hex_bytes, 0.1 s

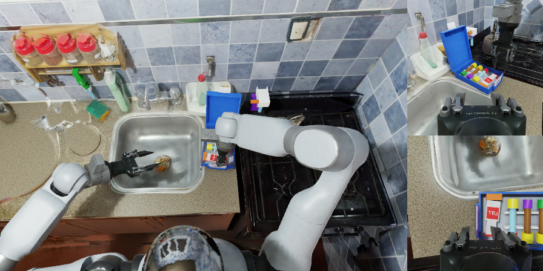R 42 1055 390, -9 100 0, 12 1 99, 40. L -205 947 361, 75 50 43, 49 0 -87, 52. Camera 1143, -2 90 43, 100 2 0

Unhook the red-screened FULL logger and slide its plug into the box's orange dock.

80E7ED81A7F87BB7FF99B8008008008008008007E4
